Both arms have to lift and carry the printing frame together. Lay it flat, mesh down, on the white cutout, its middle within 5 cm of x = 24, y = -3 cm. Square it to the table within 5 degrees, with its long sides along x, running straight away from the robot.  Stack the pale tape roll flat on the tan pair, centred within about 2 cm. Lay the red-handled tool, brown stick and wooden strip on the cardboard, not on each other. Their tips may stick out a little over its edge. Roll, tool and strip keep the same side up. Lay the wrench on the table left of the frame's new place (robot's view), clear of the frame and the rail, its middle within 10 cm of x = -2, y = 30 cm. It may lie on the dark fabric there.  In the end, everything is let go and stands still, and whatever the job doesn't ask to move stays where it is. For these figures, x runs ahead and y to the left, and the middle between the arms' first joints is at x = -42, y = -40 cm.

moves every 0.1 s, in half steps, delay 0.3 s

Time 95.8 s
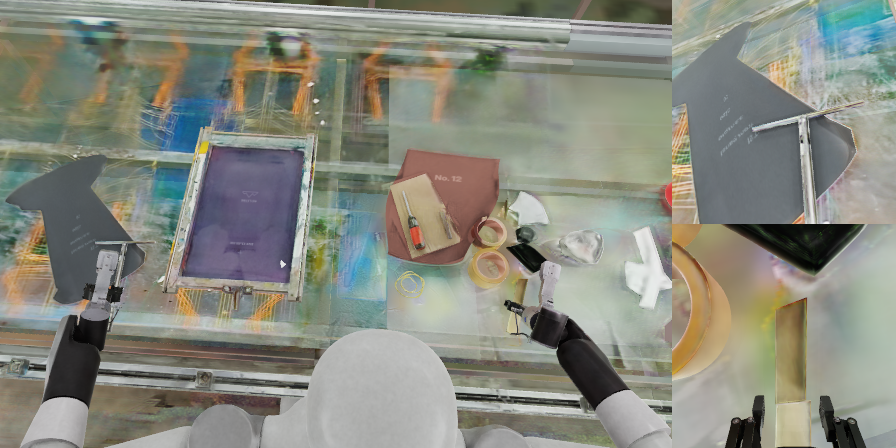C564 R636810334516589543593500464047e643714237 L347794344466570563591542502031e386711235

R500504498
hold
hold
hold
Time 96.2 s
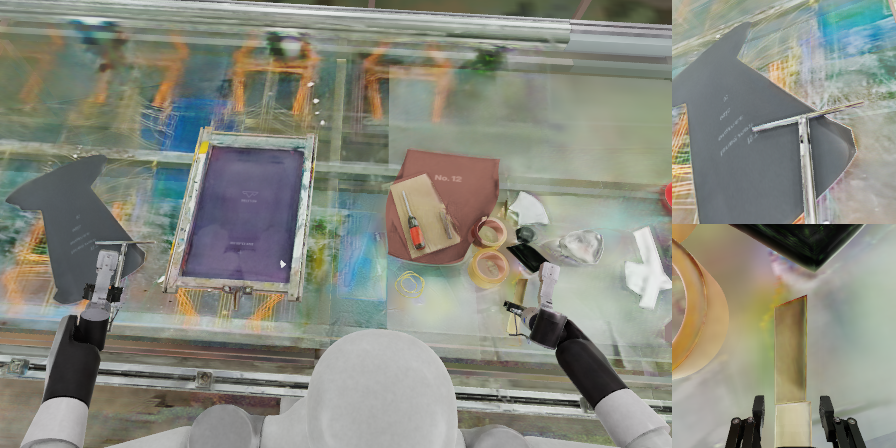C564 R637812334516589543593500464047e644714238 L347794344466570563591542502031e386711235

R500504498500500500460
R500506498500500500460
R498506498500500500464
R498504498498500500470
R500492496498500500470
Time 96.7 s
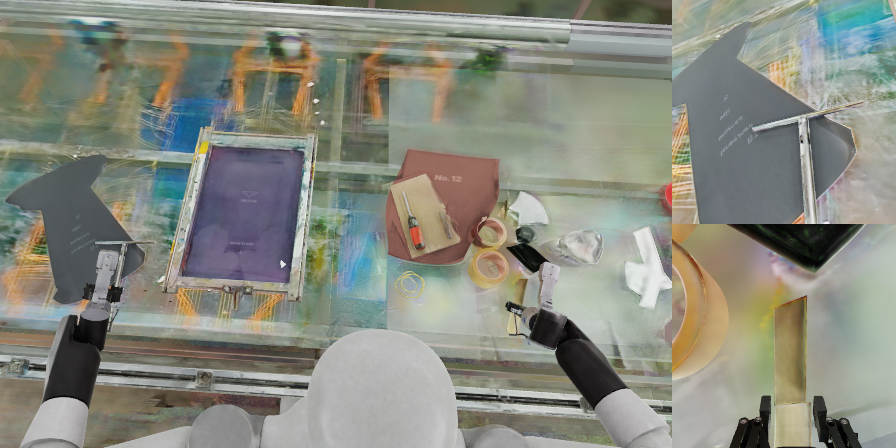C564 R637812334516589543593500464033e644714238 L347794344466570563591542502031e386711235

R500480496498500500470
R500470500
R498466504
R498466502
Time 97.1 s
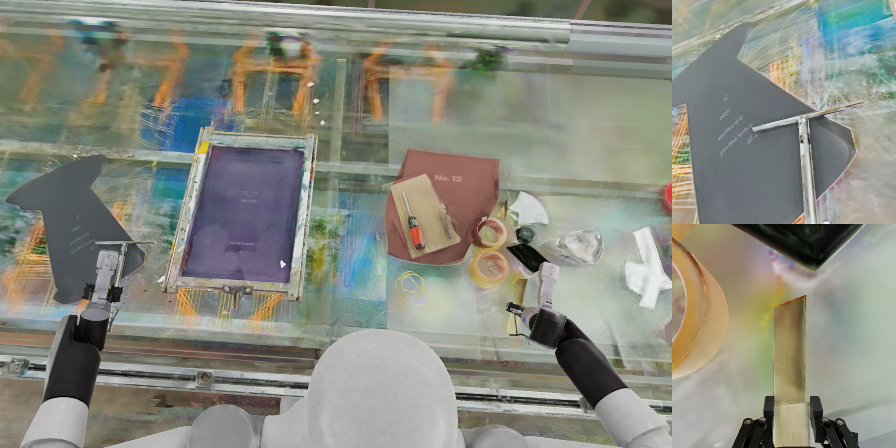C564 R637811333516589542593499464030e643714238 L347794344466570563591542502031e386711235

R498470504
R500470504
R500470502
R500468502
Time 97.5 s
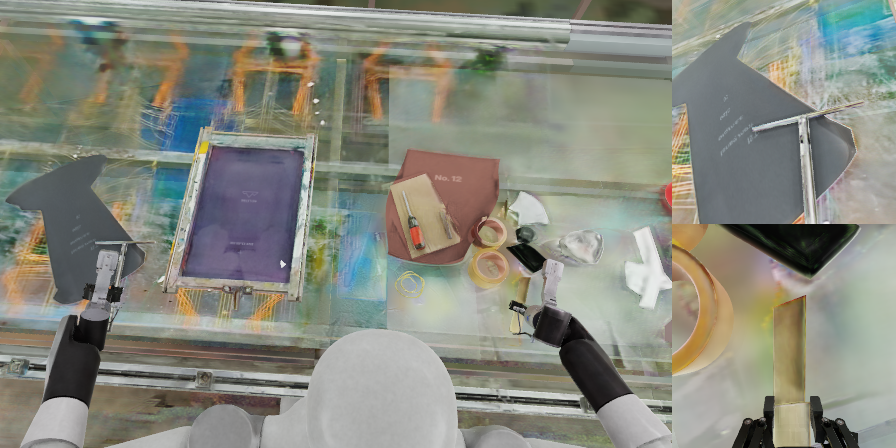C564 R636805333517589542593499464030e643715235 L347794344466570563591542502031e386711235

R500466502
R500466504
R500470504
R498482504
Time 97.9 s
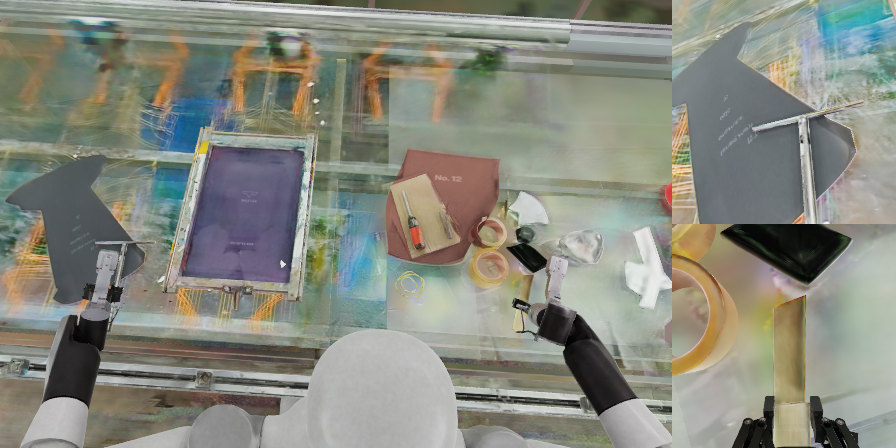C564 R637800333517589541593499464030e643715232 L347794344466570563591542502031e386711235

R498492502
hold
hold
hold
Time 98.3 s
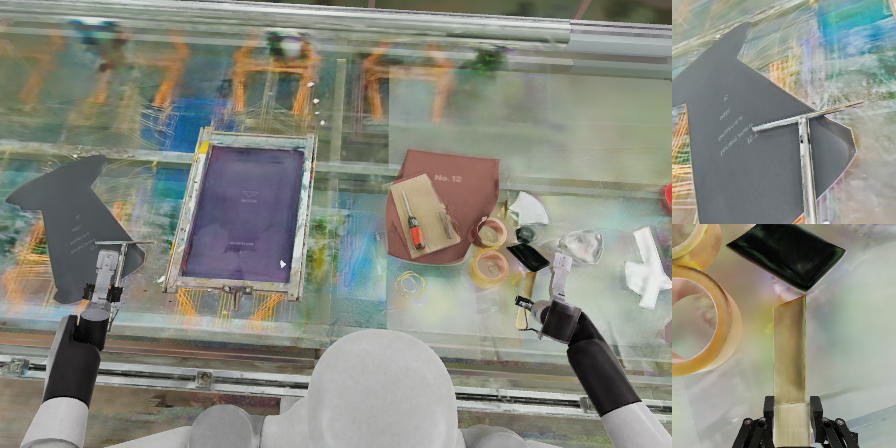C564 R637796333517589542593500464030e643716231 L347794344466570563591542502031e386711235

R502498506e500500502
R507498518502496498490e503496514
R514500535500492496490e504490534
R519500553498490494490e505484556
R520498573500488492490e502482576
R514500589500484490490e498482590
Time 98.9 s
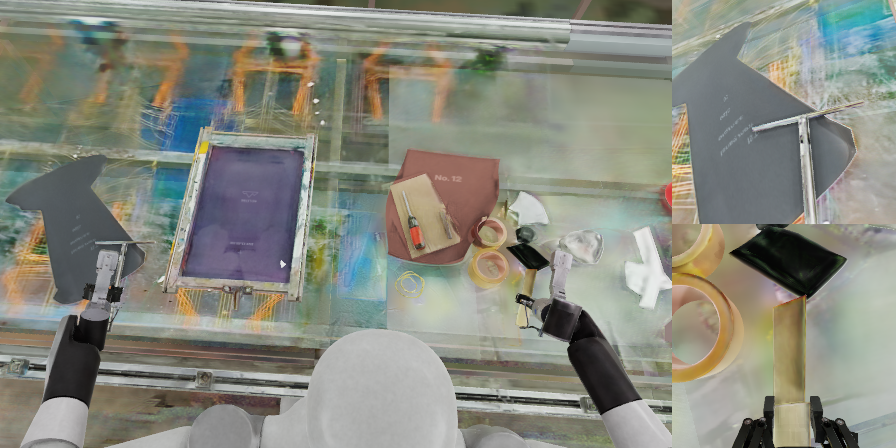C564 R637795336516589543594499466030e643715233 L347794344466570563591542502031e386711235

R505500602498482490490e489482605
R492494619500480490490e480484615
R474496627500478492490e468490622
R454500628500478494490e456496624
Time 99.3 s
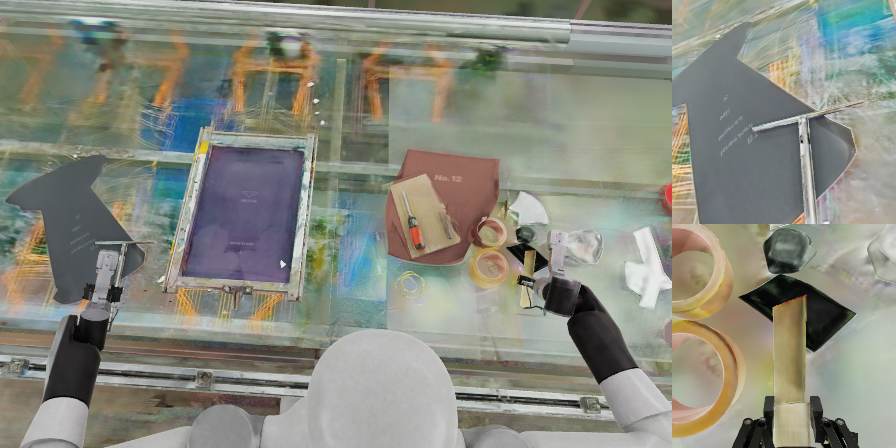C564 R641795351517588544597494475030e643712248 L347794344466570563591542502031e386711235

R432502630500478496490e444504623
R412508627500476498490e432510620
R394514619498476500490e422516614
R381516604498478502490e413522602
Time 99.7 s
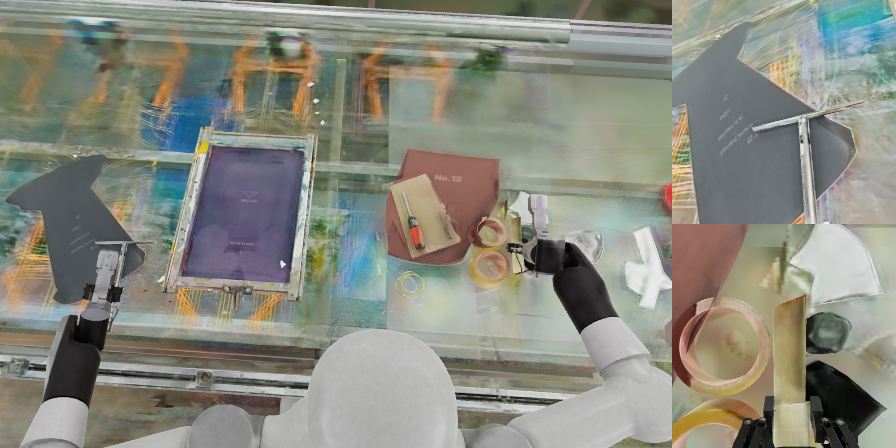C564 R635793377514587547599490489030e636710271 L347794344466570563591542502031e386711235

R368518591498480506490e408526589
R367524573496480506490e408528577
R369526559496482506490e407528563
R376524542496484508490e414526550
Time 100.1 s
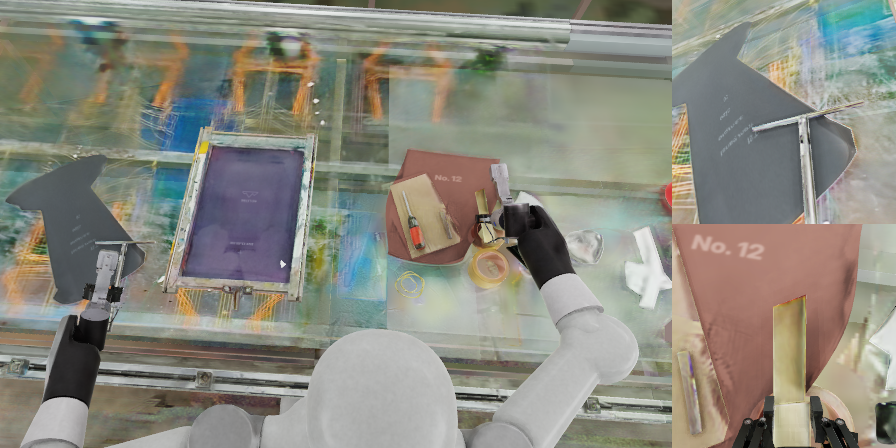C564 R614795400506587548599491505030e621713293 L347794344466570563591542502031e386711235

R387522530496488508490e424524538
R409520519496490506490e437522527
R428516510496492506490e453516518
R458510504e472510509
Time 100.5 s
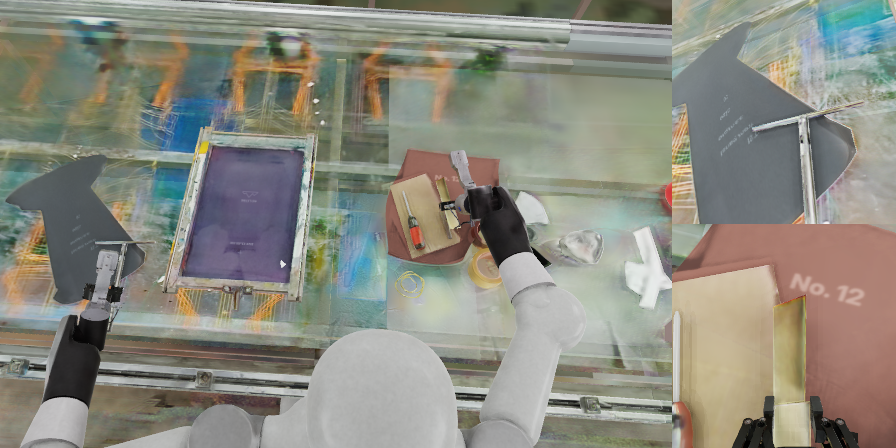C564 R589799411495589546599496517030e604718305 L347794344466570563591542502031e386711235

R484506503e488504503
R498504500
hold
hold
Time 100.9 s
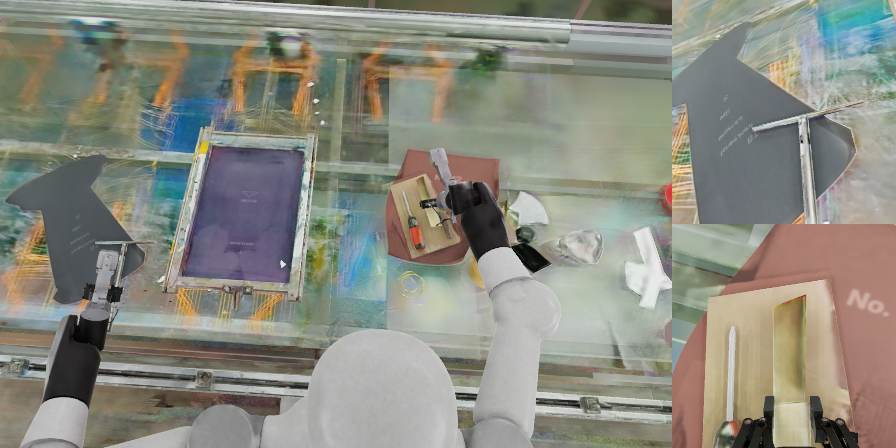C564 R577801413490589544598500521030e595721308 L347794344466570563591542502031e386711235

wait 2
R500510500
R500516500
R498518500
R498516502
R498514502
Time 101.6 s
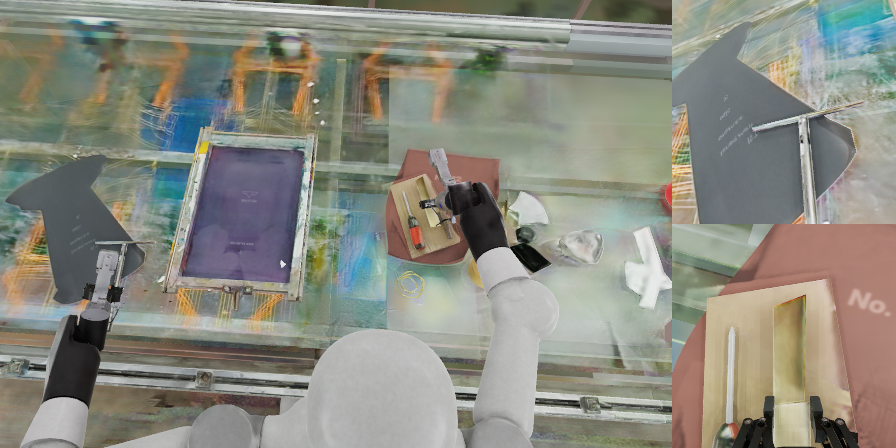C564 R577802413490589544598500521030e594722308 L347794344466570563591542502031e386711235

R498512502
R500512500
R500510500
R500510500
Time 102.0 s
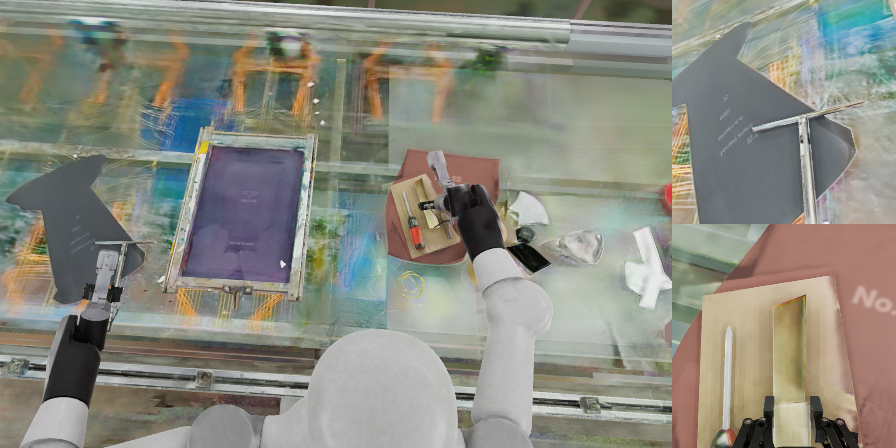C564 R577805413490589544598500521030e592723309 L347794344466570563591542502031e386711235

R498508502
R498510502
R498510502
R498510500
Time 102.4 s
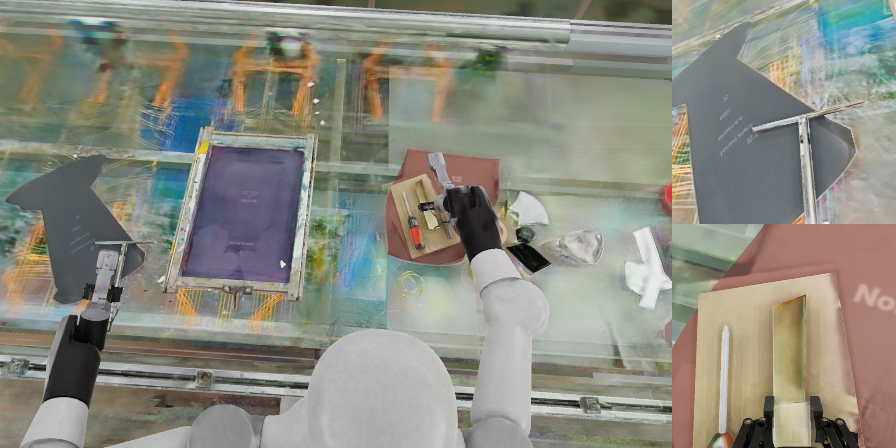C564 R577807413490589544598500521030e591724309 L347794344466570563591542502031e386711235

R498508500
R498508500
R498510500
R498510500
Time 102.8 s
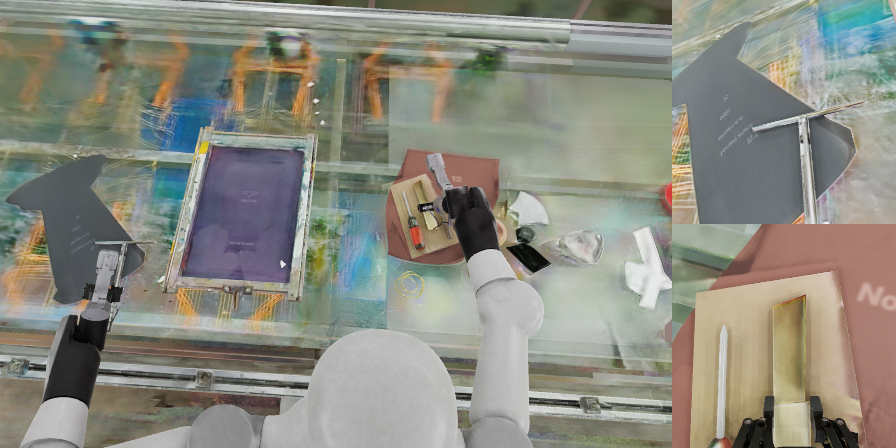C564 R577809414490589544598500521030e589726309 L347794344466570563591542502031e386711235

R500508500
hold
hold
hold
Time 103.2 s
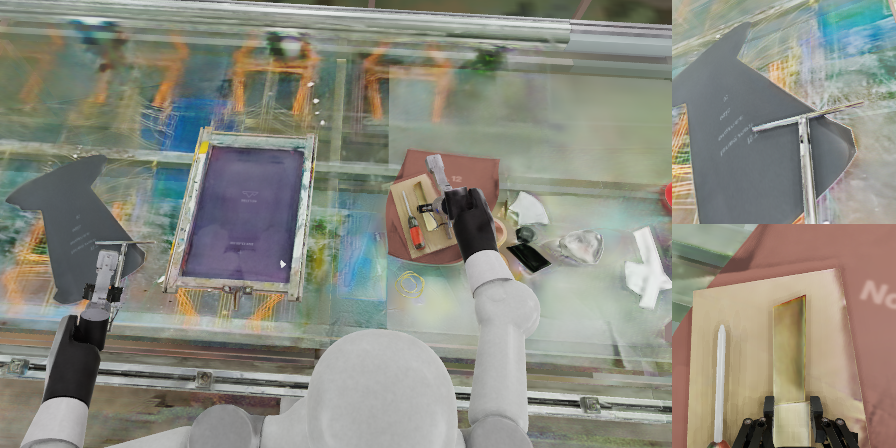C564 R577810414490589544598500521030e588727309 L347794344466570563591542502031e386711235

hold
R500502500500500500514
R500502500500500500510
R500502500500500500509
hold
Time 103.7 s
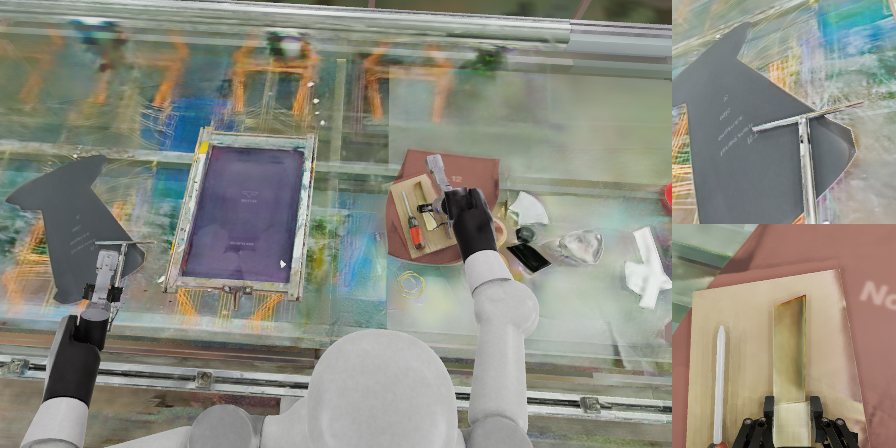C564 R577811414490589545598500521030e587727309 L347794344466570563591542502031e386711235

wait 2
R500490498
R500478498
R500466500
R496458508
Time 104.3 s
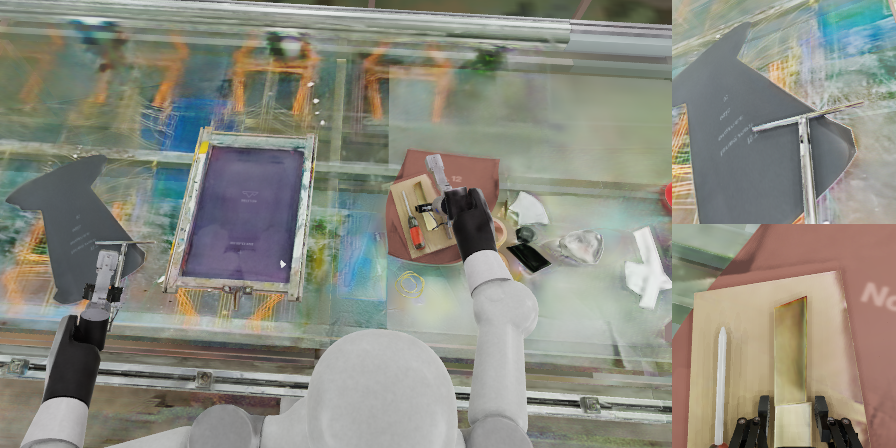C564 R577811414490589545598500521038e588727309 L347794344466570563591542502031e386711235

R494458508
R494470506
R494480506
R494488506
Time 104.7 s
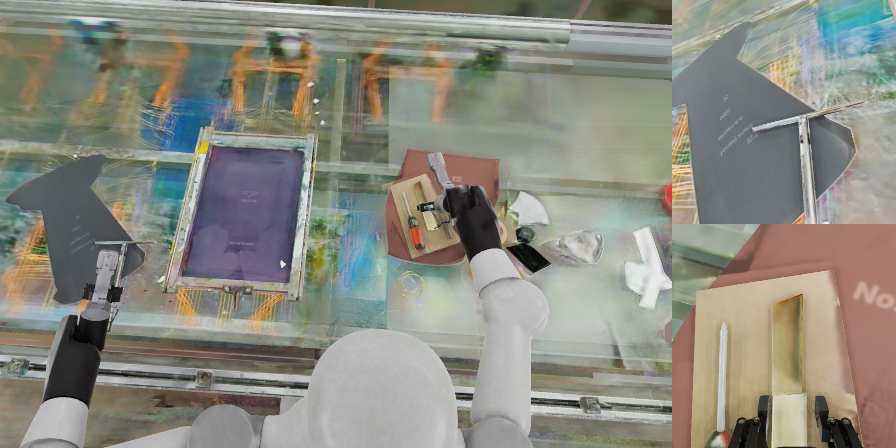C564 R578806413491590544598499521039e591724309 L347794344466570563591542502031e386711235

R494490506
R494490504
R494490504
R496492504
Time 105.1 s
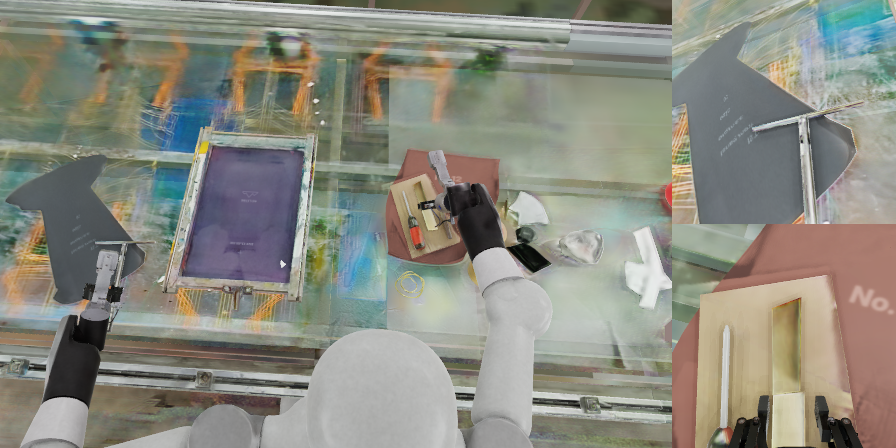C564 R578805413491589544598499521039e592723309 L347794344466570563591542502031e386711235

R498496504
R498498502
hold
hold
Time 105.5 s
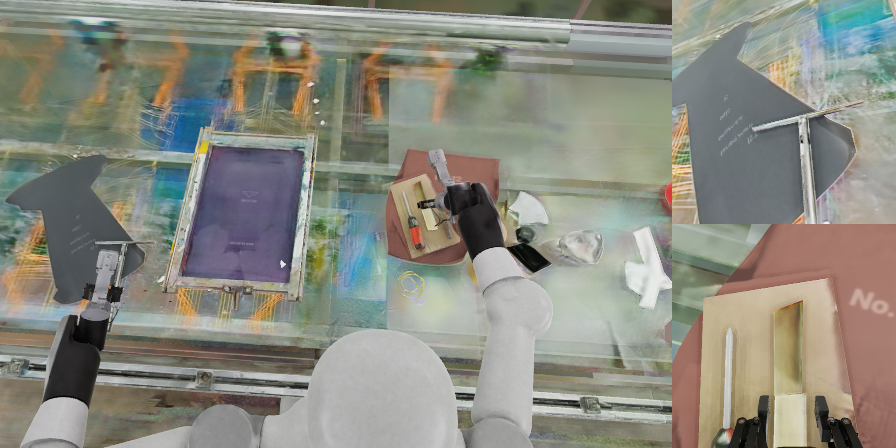C564 R577804414491589544598500521039e592722309 L347794344466570563591542502031e386711235

hold
hold
R510496498e510496498
R537490488500496498500e536488490
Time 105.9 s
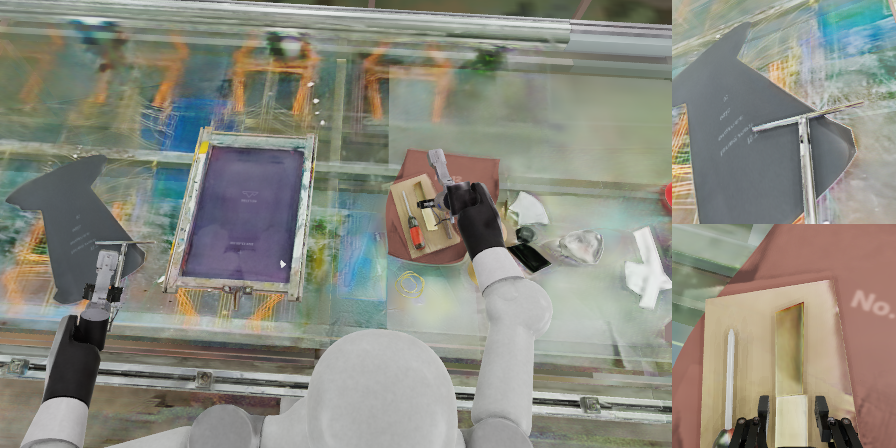C564 R577804414490589544598500521039e593722309 L347794344466570563591542502031e386711235

R573484472498492496500e569480477
R602478453498490496500e596472459
R611474434498488498500e611466442
R612472418498488498500e613466428
R600474409496490500500e602470419
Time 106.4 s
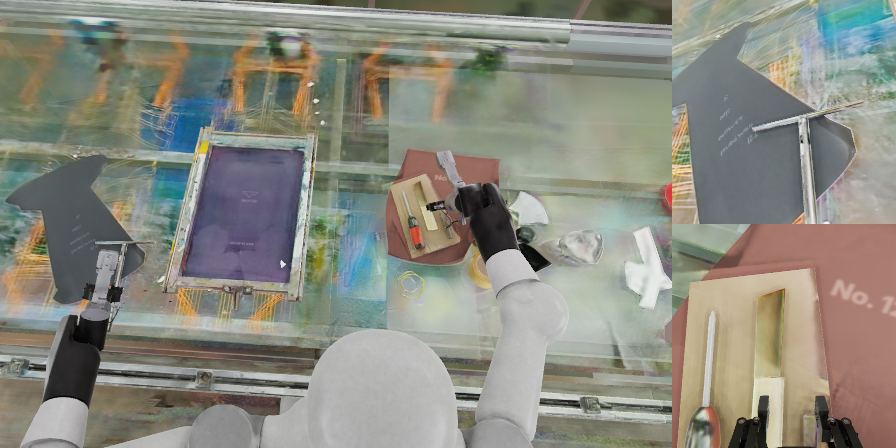C564 R586801410490590543597499526039e601720305 L347794344466570563591542502031e386711235

R578478412496490502500e584476422
R556484425498492502500e563484433
R532490452e538492454
R513496477e515496481
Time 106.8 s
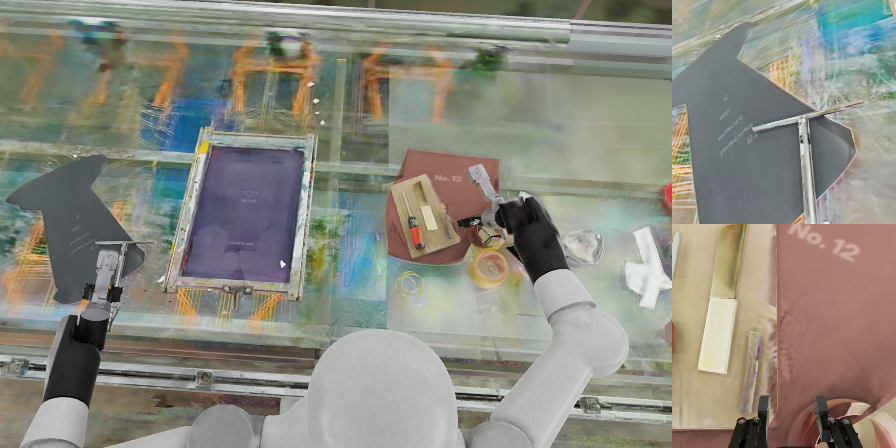C564 R605796394486590540594499534039e621714292 L347794344466570563591542502031e386711235

R502500494
hold
hold
hold
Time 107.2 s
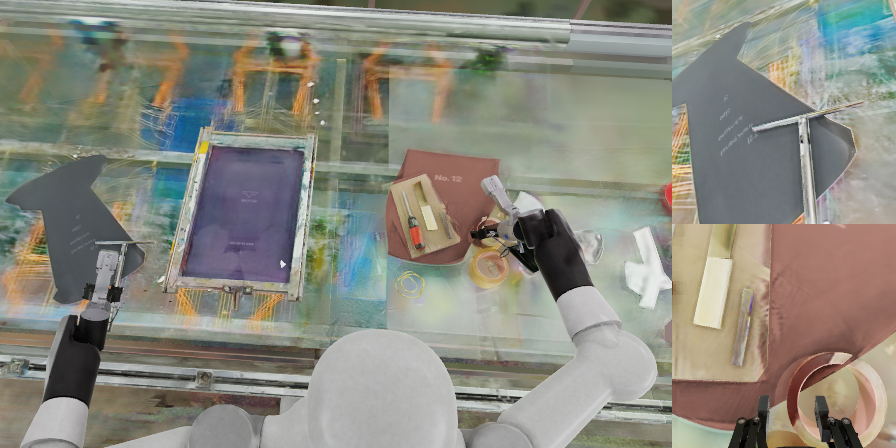C564 R611794386484590540593500537039e629712284 L347794344466570563591542502031e386711235

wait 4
R502508500500500500495
R502516500500500500495
R502520498
R500520498
R502518498
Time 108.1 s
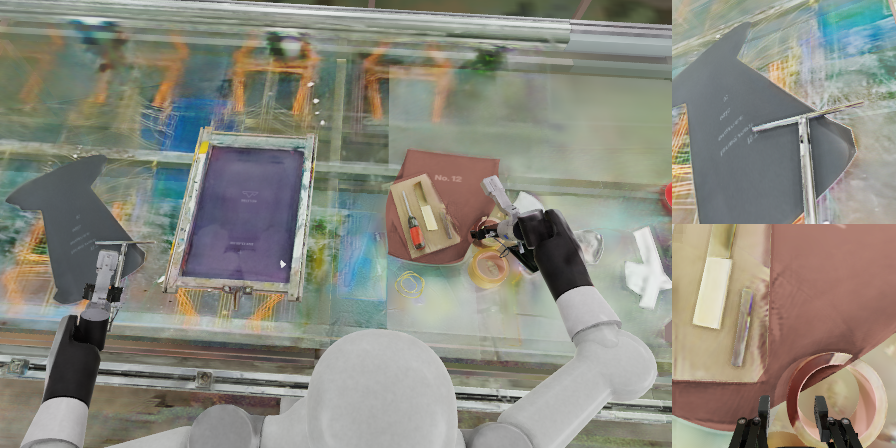C564 R611795386484590540593500537037e629712284 L347794344466570563591542502031e386711235

R502516498
R502514498
R500512498
R502512498
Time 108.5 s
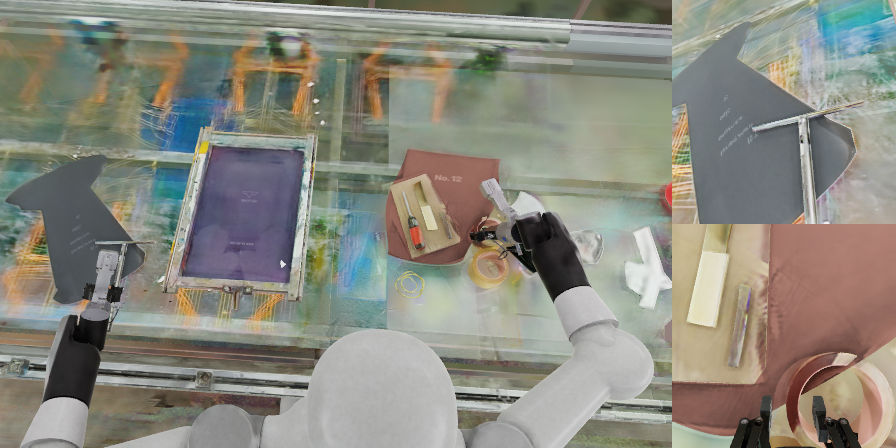C564 R611798386484590540593500537035e628713285 L347794344466570563591542502031e386711235

R502512498
R500512498
R500512498
R502510498
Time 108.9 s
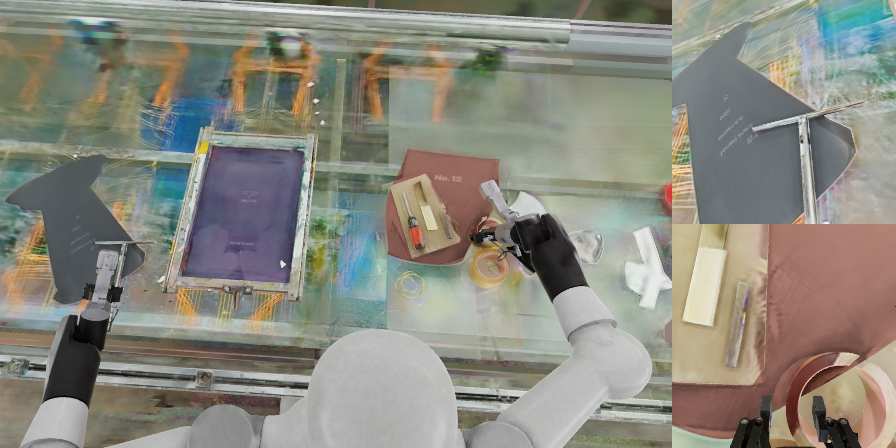C564 R611800386484590540593500537035e628714285 L347794344466570563591542502031e386711235

R502510498
R502510500
R500512498
R500512498
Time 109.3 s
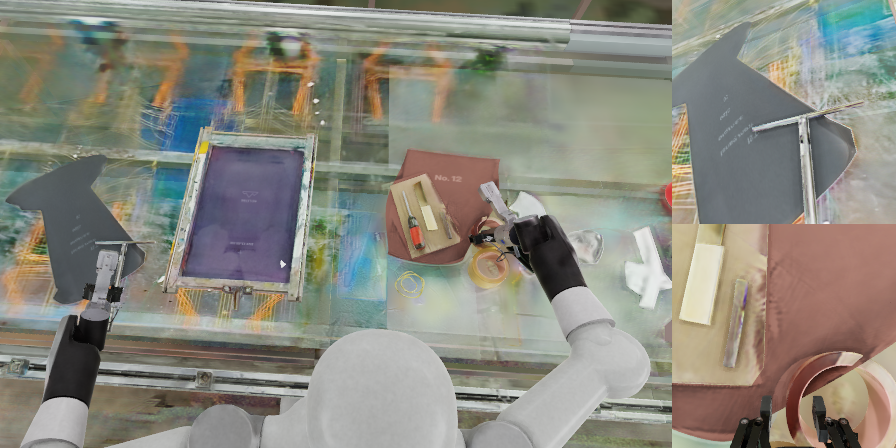C564 R611802386485590540593500537035e628715285 L347794344466570563591542502031e386711235

R500512498
R500508498
R502504498
hold
